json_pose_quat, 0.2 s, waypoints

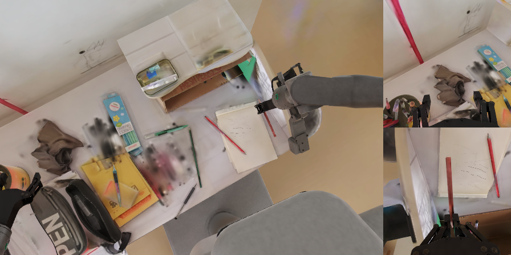R 325 -200 112, 18 9 -98, -7 99 7, 5. L 360 444 221, 76 -28 -59, -36 -93 -1, 72. Camera 173 77 1058, 18 -7 -98, -37 -93 0
{"right": {"position": [0.325, -0.200, 0.112], "rotation": [0.090, -0.030, 0.995, 0.040], "gripper": 0.005}, "left": {"position": [0.360, 0.444, 0.221], "rotation": [0.077, 0.876, -0.165, 0.446], "gripper": 0.072}}

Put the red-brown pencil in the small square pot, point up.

{"right": {"position": [0.331, -0.212, 0.138], "rotation": [0.152, -0.084, 0.983, 0.053], "gripper": 0.000}}
